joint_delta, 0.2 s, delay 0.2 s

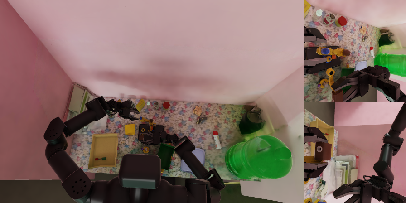R joints -4 -33 38 -102 -23 -6 51, 312 33 229, 0 100 -8, 100 0 3, 44. L joints -74 51 -94 -93 46 10 -48, 454 80 254, -7 -76 -64, -100 10 0, 37. Camera 65 -43 1399, 40 2 -92, 6 -100 1

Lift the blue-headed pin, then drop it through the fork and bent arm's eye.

R499526503512494497490456 L500500500500500500500501
